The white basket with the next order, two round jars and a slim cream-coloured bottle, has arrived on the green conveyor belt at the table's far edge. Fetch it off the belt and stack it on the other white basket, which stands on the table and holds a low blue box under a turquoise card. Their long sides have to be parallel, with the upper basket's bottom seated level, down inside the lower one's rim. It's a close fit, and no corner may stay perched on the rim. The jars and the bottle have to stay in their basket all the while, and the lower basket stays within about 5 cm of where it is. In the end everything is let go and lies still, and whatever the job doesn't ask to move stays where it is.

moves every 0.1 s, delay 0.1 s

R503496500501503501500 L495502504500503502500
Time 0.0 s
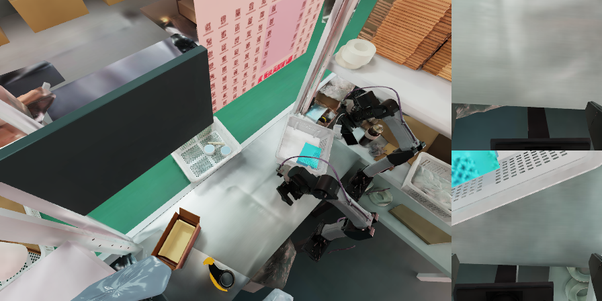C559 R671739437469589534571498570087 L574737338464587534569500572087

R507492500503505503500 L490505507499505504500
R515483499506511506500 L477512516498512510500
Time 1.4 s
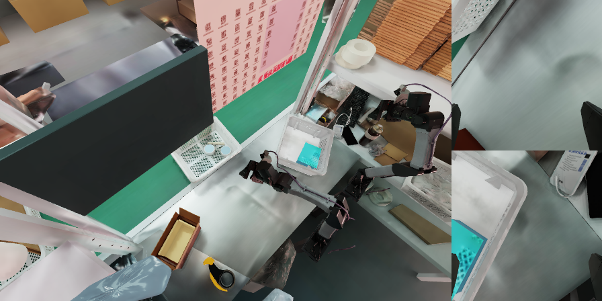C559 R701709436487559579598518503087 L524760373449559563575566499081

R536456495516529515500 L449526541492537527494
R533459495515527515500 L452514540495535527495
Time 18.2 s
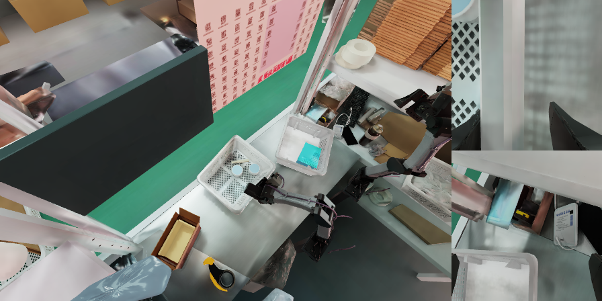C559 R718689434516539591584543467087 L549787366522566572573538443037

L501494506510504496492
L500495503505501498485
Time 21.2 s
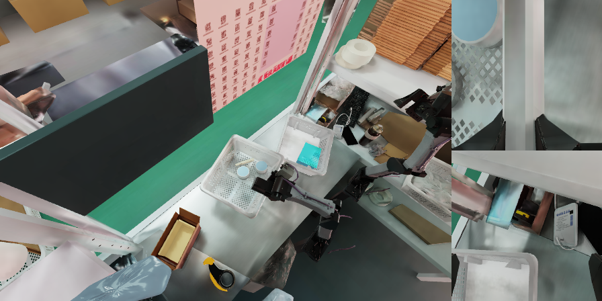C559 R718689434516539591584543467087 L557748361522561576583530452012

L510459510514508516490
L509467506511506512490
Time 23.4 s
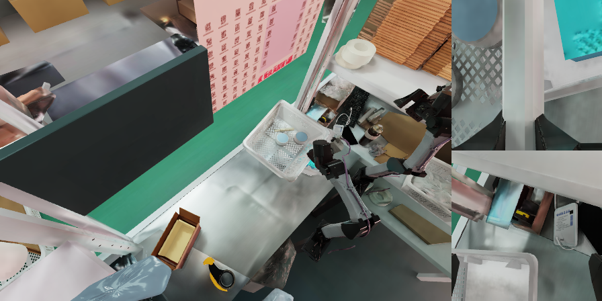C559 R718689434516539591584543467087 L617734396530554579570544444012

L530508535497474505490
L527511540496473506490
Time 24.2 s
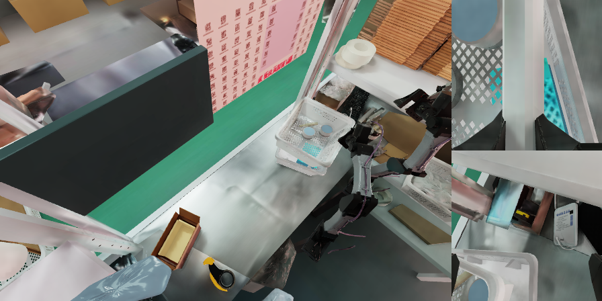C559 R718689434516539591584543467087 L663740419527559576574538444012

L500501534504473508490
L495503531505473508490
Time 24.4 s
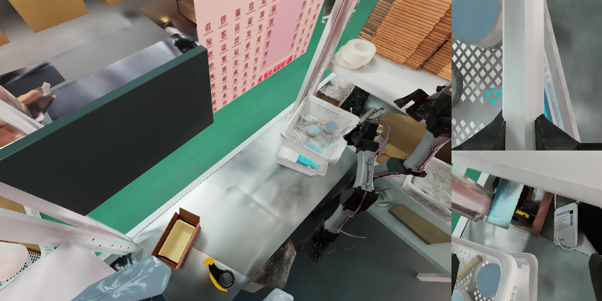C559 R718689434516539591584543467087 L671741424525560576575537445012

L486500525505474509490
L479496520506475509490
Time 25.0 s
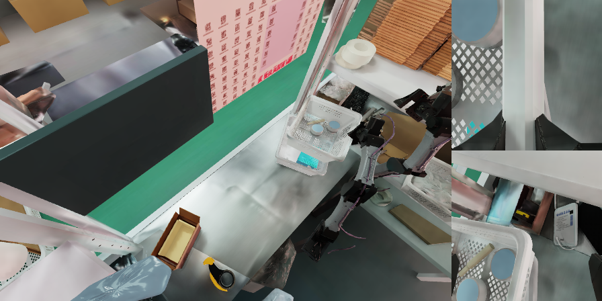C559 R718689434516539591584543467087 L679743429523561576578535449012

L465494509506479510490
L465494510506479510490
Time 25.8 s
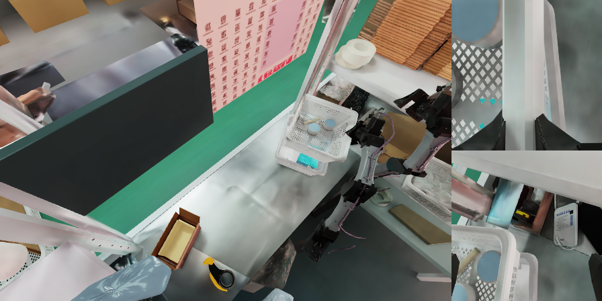C559 R718689434516539591584543467087 L675742431513559580582539457012

L482498503502491507490
L485497501502493505490
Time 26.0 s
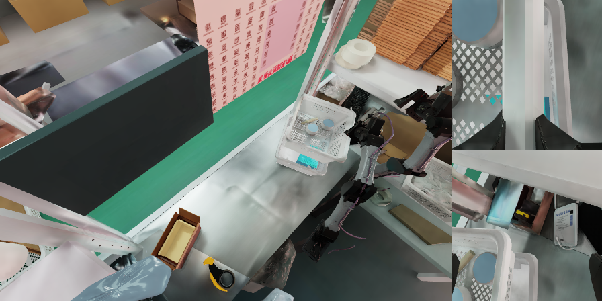C559 R718689434516539591584543467087 L673742431509559580582541460012

L488497500502495504490
L491498500501496503490
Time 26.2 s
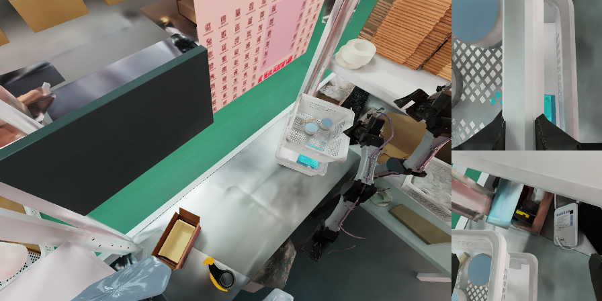C559 R718689434516539591584543467087 L672742432506558581582543463012

L494499499500498502490
L497500498
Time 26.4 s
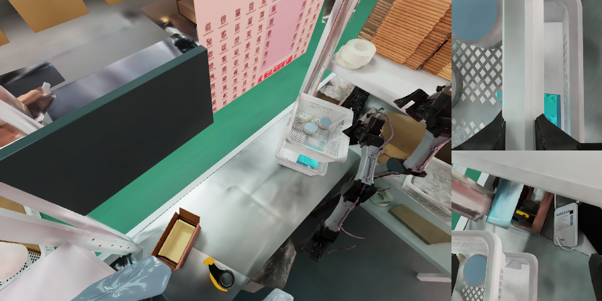C559 R718689434516539591584543467087 L671741432504557582582545465012

L499500498
hold
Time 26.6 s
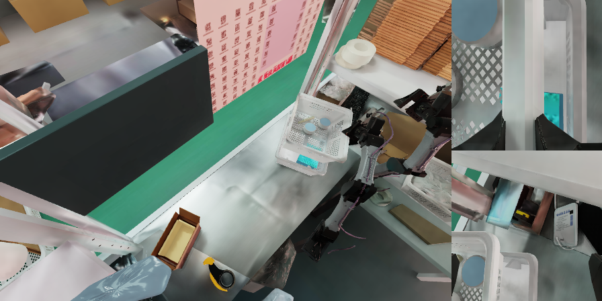C559 R718689434516539591584543467087 L670741432503557582582545466012

hold
hold
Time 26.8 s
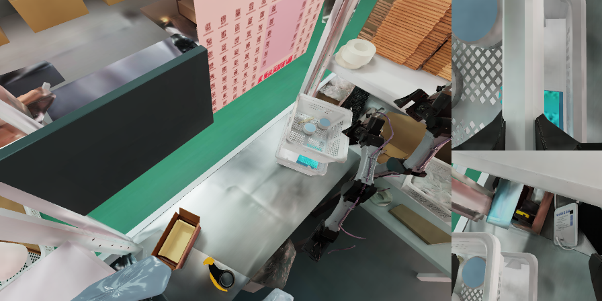C559 R718689434516539591584543467087 L670742432502558582582545466012

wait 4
L501501500
L501504500
L501512500500500498490
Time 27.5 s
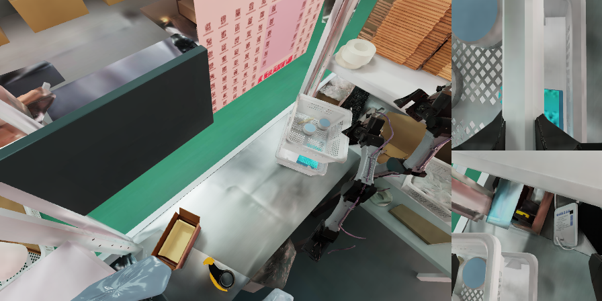C559 R718689434516539591584543467087 L670742432502558582582545465012

L500521498499500497490
L499526493498500497490
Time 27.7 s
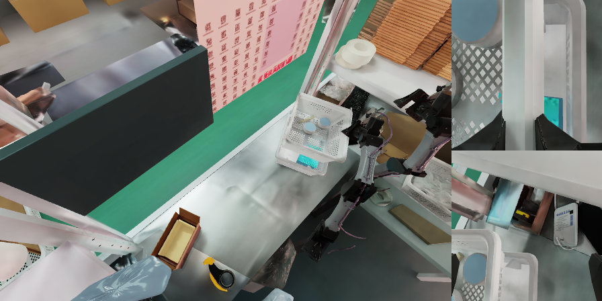C559 R718689434516539591584543467087 L671744433503557582582545466012

L500522490499500495490
L500512489501500494490
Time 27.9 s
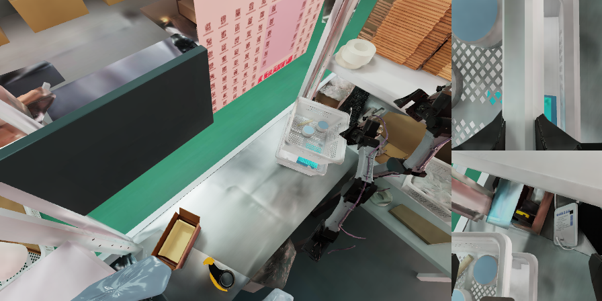C559 R718689434516539591584543467087 L671752434503559581582545464012

L498506489502500494490
L497503490502500495490
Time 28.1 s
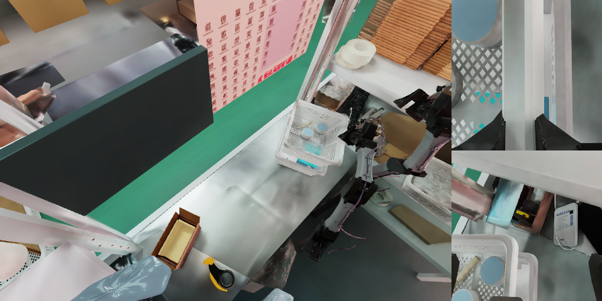C559 R718689434516539591584543467087 L672756433504559581583543464012

L498507491501500496490
L498511493500500497490
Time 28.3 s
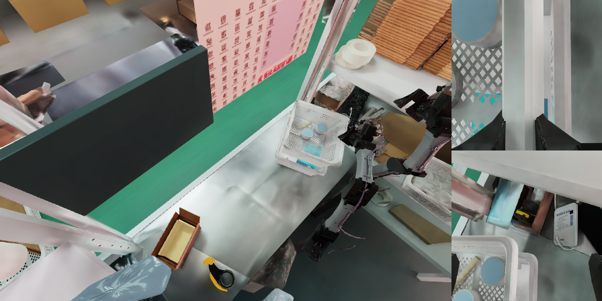C559 R718689434516539591584543467087 L672756433504557582583543465012

L498516494499500497490
L497519494498500497490
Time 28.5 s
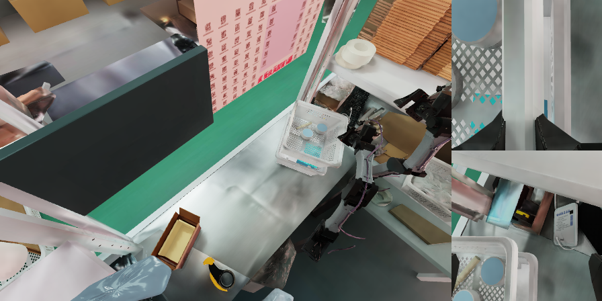C559 R718689434516539591584543467087 L671758433504557582583544466012

L497520494498501496490
L497514495498500494490
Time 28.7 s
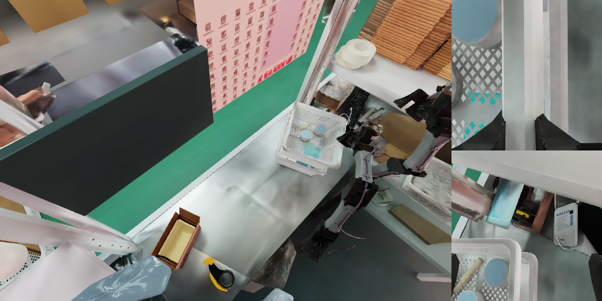C559 R718689434516539591584543467087 L671762432504558582583543465012

L497509495499500493490
L498506495499501493490
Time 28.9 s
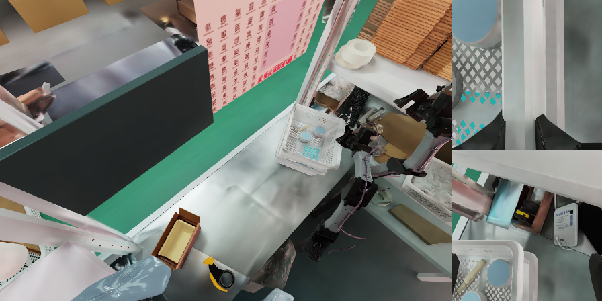C559 R718689434516539591584543467087 L671764433504558581584542465012

L498507494498501494490
L499506493497501494490
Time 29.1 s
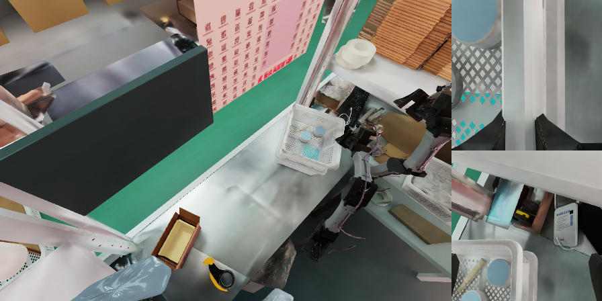C559 R718689434516539591584543467087 L671764433504557582584542466012

L499505493497501494490
L499505493497501494490
L499505493497501494490
L499505493497501494490
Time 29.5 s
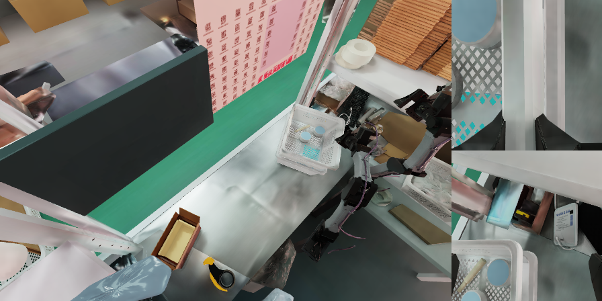C559 R718689434516539591584543467087 L671764433505557582584542466012

L500506494497501495490
L502507495498500496490
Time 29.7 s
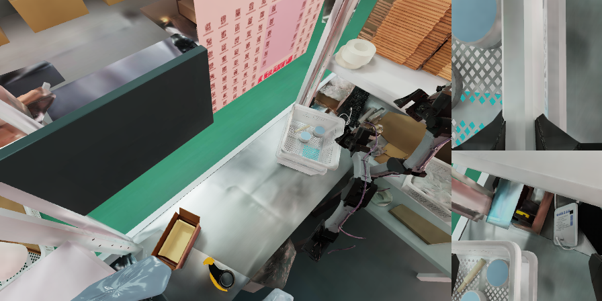C559 R718689434516539591584543467087 L670763432506557582585540465012

L504508496498500497490
L504507497498500497490
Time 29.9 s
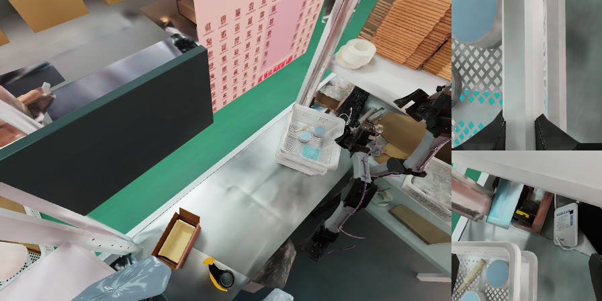C559 R718689434516539591584543467087 L670763432507557582585540465012

L504507498498500497490
L504507498498500497490
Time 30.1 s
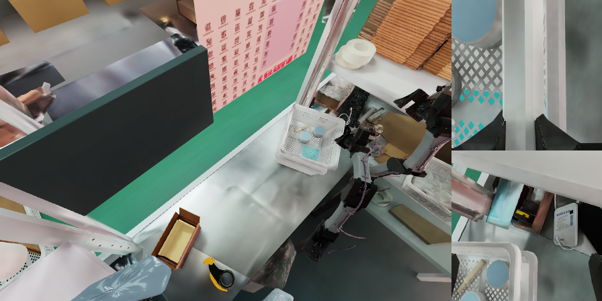C559 R718689434516539591584543467087 L670763432507557582585540465012

L503507499498500498490
L503506499
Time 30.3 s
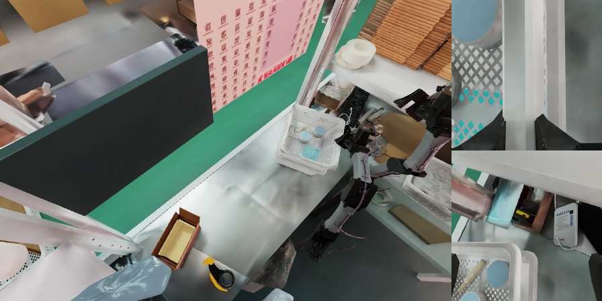C559 R718689434516539591584543467087 L670764432507557582585540465012

L503506499
L503506499
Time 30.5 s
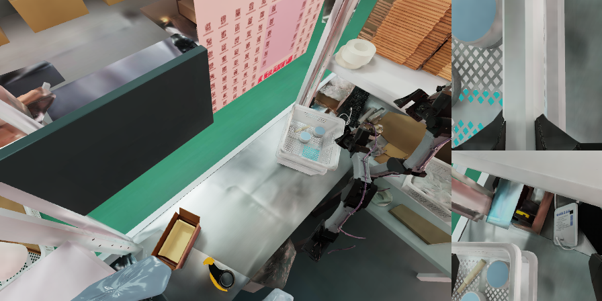C559 R718689434516539591584543467087 L670764432507557582585540465012

L503505499
L502505499
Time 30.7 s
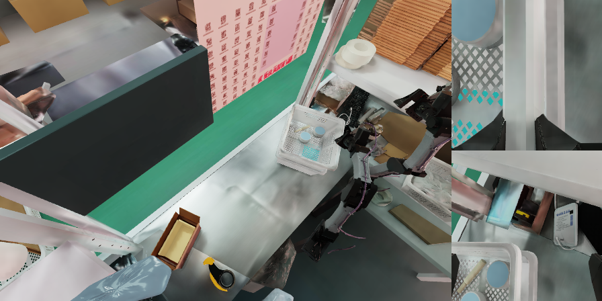C559 R718689434516539591584543467087 L670764432507557582585539465012

L502505499
L502505500
L502505500
L502505500
L502505500
L502505500
L502504500
L502504500
L502504500499500499537
L502504500499500499537
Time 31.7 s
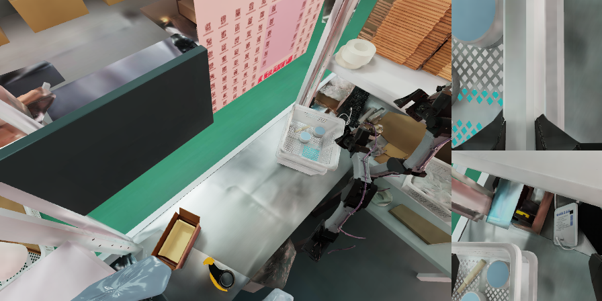C559 R718689434516539591584543467087 L670764431507557582586538465016

L500503500499500501526
L497502501500501504500
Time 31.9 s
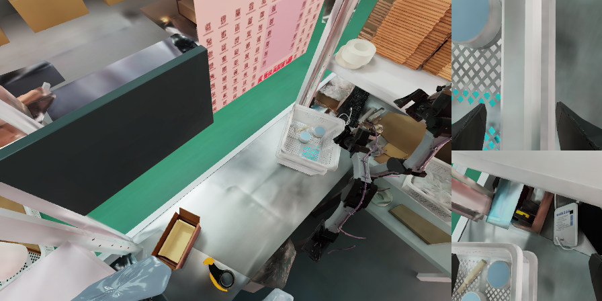C559 R718689434516539591584543467087 L671764431509558581587535466047

L497502501500501504500
L497502501500501504500
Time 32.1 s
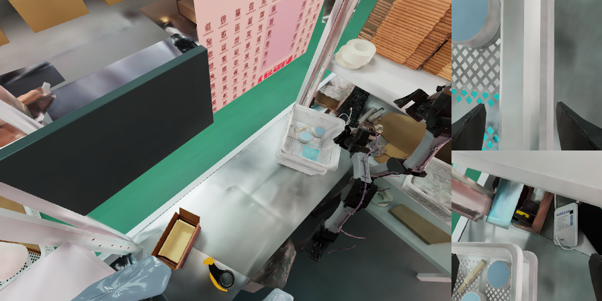C559 R718689434516539591584543467087 L671764431509558581588534466047

L497502501500501504500
L498497498500501503500
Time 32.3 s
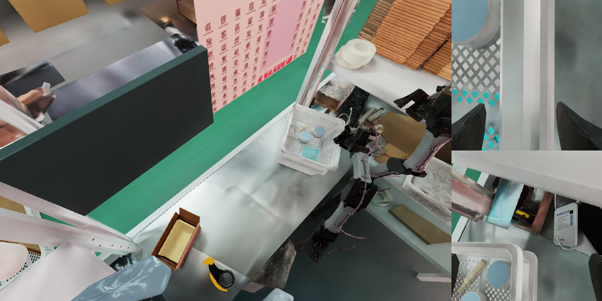C559 R718689434516539591584543467087 L671764431509558581587535465047

L499493494
L500481486
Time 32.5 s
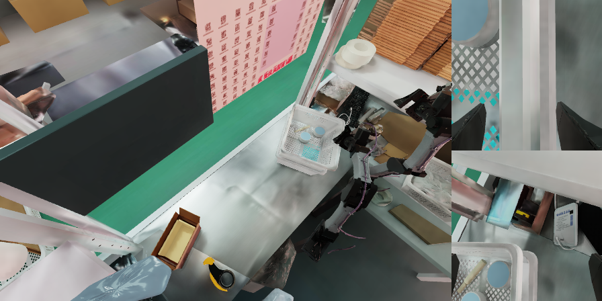C559 R718689434516539591584543467087 L671765431509559580586536464047

L501468480
L502452471504499500500
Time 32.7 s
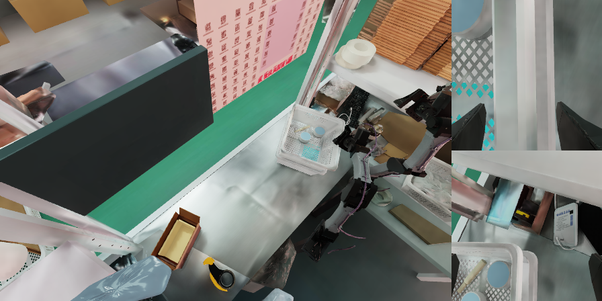C559 R718689434516539591584543467087 L670766428508562578585536463047

L504437467507498498500
L503431464508498498500
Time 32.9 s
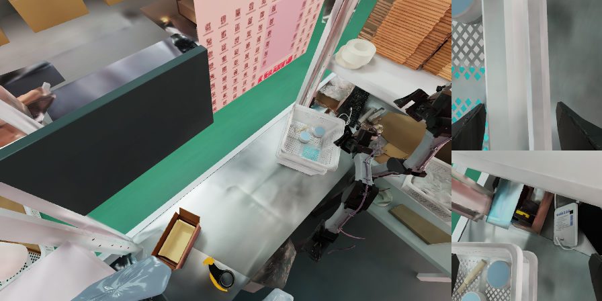C559 R718689434516539591584543467087 L671762423508564577584537461047

L500432463508497497500
L499443471508497496500
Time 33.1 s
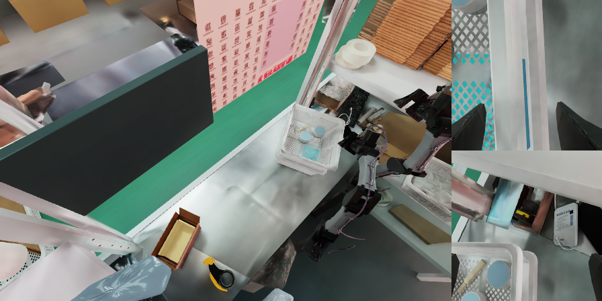C559 R718689434516539591584543467087 L671754417508563577584538460047

L499454479507497496500
L498468488505497497500
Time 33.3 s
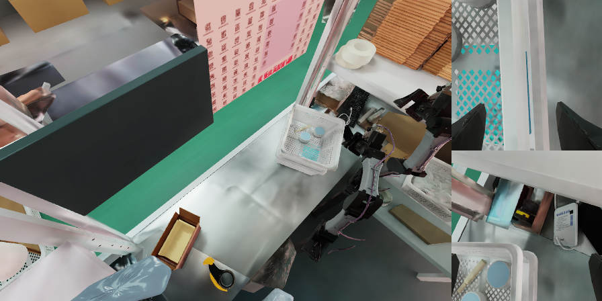C559 R718689434516539591584543467087 L672748412508562578584538461047

L499478494504497497500
L499481497505497497500
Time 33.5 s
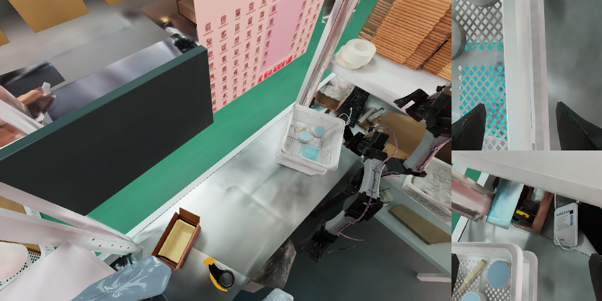C559 R718689434516539591584543467087 L671745411508562578584538461047

L499481497505497497500
L499482497505497497500
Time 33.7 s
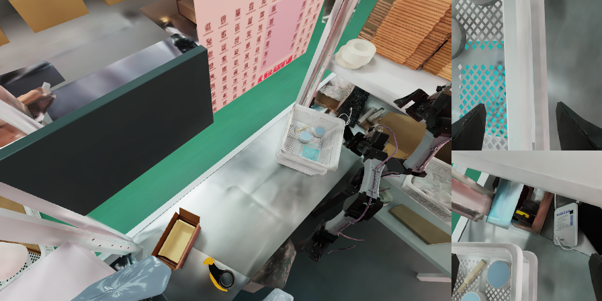C559 R718689434516539591584543467087 L671745411508562578584538462047

L499482497505498497500
L499483498504498497500
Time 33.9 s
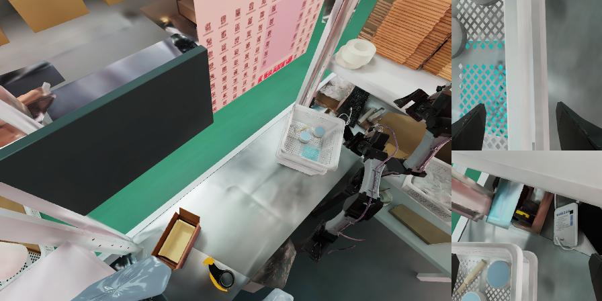C559 R718689434516539591584543467087 L671745410507561579585538463047

L499486499503499498500
L500493500
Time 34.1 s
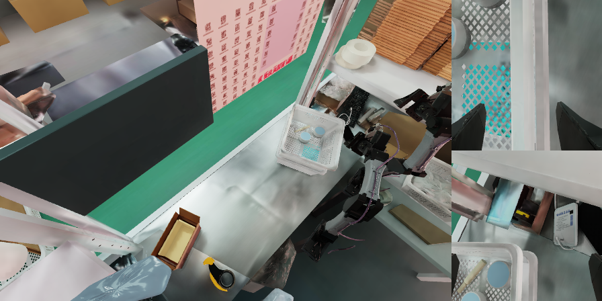C559 R718689434516539591584543467087 L671742410508559580586537464047

hold
hold
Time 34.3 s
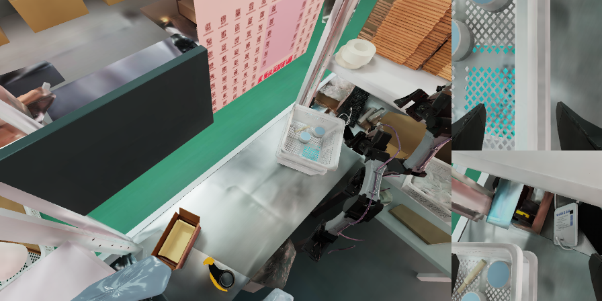C559 R718689434516539591584543467087 L671741410508558581586537465047

hold
hold
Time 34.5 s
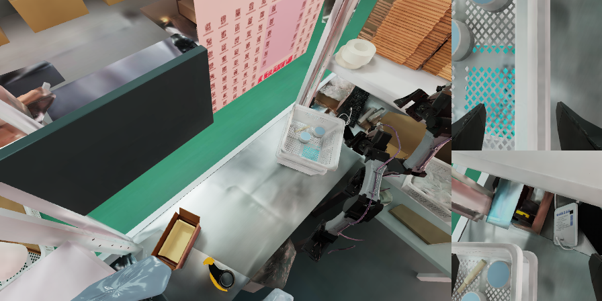C559 R718689434516539591584543467087 L671740410508558581586537465047

hold
hold
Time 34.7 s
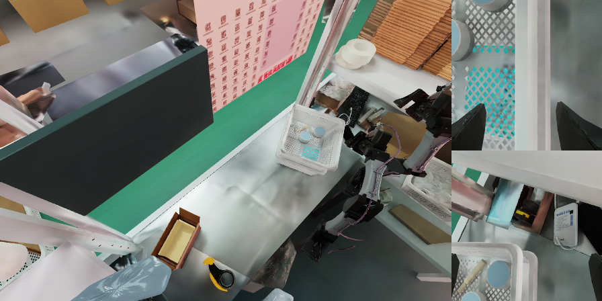C559 R718689434516539591584543467087 L671740410508558581586537465047

hold
hold
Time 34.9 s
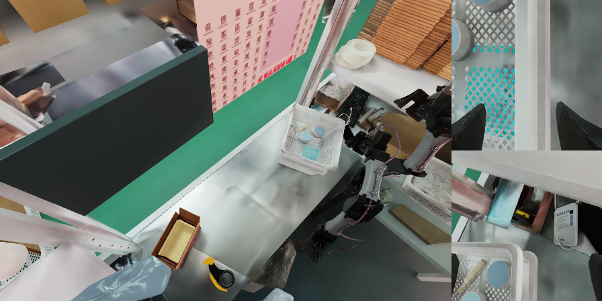C559 R718689434516539591584543467087 L671740410508558581586537465047

hold
hold
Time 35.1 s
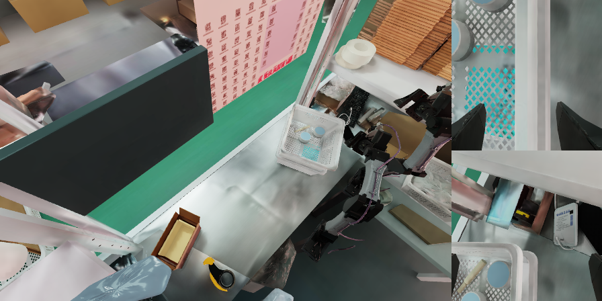C559 R718689434516539591584543467087 L671740410508558581586537465047

hold
hold
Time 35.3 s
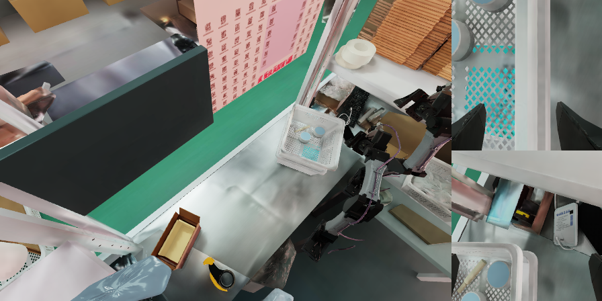C559 R718689434516539591584543467087 L671740410508558581586537465047

hold
hold
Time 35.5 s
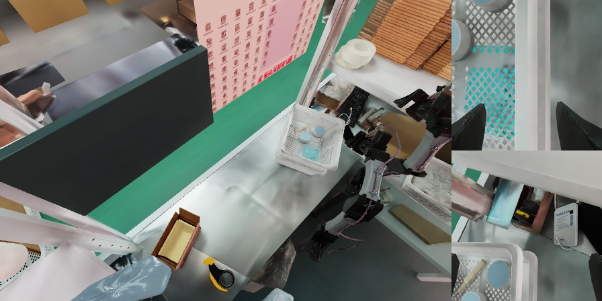C559 R718689434516539591584543467087 L671740410508558581586537465047

done
